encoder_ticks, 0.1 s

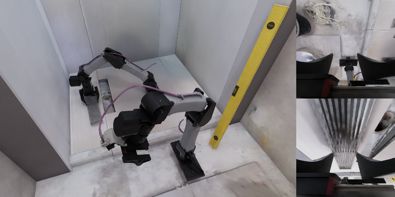R joints -12 140 107 -57 0 74, 448 -343 28, 0 0 -100, -100 -6 0, 80. L joints 12 86 110 -87 5 10, 278 328 367, 45 0 -89, 1 -100 1, 87. Camera 329 666 1004, -21 -67 -71, -95 30 0
1906,3645,3271,1397,2049,2891,80,2187,3032,3298,1057,2111,2159,87

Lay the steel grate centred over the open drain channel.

1854,3539,3188,1420,2045,2839,43,2187,3032,3298,1057,2111,2159,87
